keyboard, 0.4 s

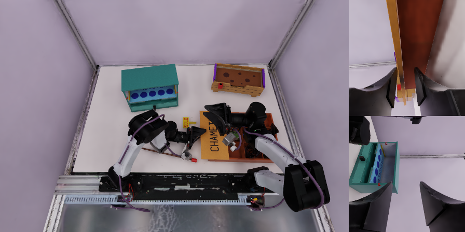R 119 692 405, -100 0 3, 0 -100 0, 52. L 127 908 407, 99 9 -9, -9 100 1, 31. Camera 954, -2 87 49, 100 2 0

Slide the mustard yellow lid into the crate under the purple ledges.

L> d1 r2 s1 l1 x31
